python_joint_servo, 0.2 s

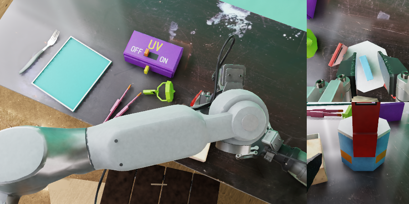R joints -30 53 1 62 30 1 -65, 600 -124 61, 35 89 -29, 93 -36 0, 100. L joints -24 -84 58 -68 -148 18 -80, 637 -54 122, 37 6 -93, 15 -99 0, 24. Camera 368 34 863, 28 8 -96, 28 -96 0
right.servo_j([-0.520, 0.933, 0.026, 1.078, 0.530, 0.021, -1.135])
right.gripper.move(0.100)
left.servo_j([-0.410, -1.467, 1.010, -1.179, -2.591, 0.306, -1.398])
left.gripper.move(0.024)

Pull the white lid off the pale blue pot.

right.servo_j([-0.493, 0.993, -0.003, 1.048, 0.502, 0.021, -1.103])
left.servo_j([-0.428, -1.467, 1.038, -1.179, -2.616, 0.295, -1.380])
